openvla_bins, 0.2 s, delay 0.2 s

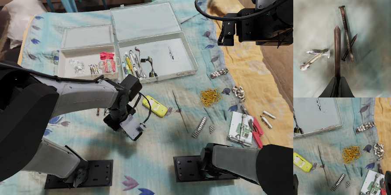R 239 -146 407, -2 1 100, 100 -1 2, 98. L -96 104 634, -2 48 88, -65 66 -37, 5. Camera 629, 2 -48 -88

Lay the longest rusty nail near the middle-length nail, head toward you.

128 128 128 128 128 128 255 112 119 123 126 103 76 0
